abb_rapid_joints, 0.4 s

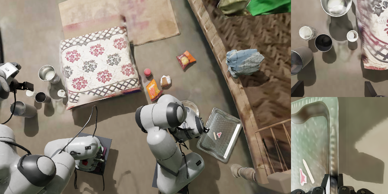R joints 48 50 -48 -159 -21 181 -137, 265 -469 28, -18 -59 -79, 22 76 -61, 15. L joints 18 -28 33 -136 16 111 23, 239 623 411, -1 -1 -100, 31 -95 0, 88. Camera 126 -71 1461, 20 4 -98, 21 -98 0
T_ROB_R: MoveAbsJ [47.9,49.9,-47.9,-159.5,-21.3,180.9,-136.5], vmax, fine, tool0;
T_ROB_R: g_MoveTo 15.2;
T_ROB_L: MoveAbsJ [17.8,-28.2,33.3,-136.4,16.4,111.1,23.0], vmax, fine, tool0;
T_ROB_L: g_MoveTo 88.3;

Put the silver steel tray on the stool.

T_ROB_R: MoveAbsJ [71.9,42.2,-69.3,-165.9,-23.0,163.6,-138.9], vmax, fine, tool0;
T_ROB_R: g_MoveTo 0.5;
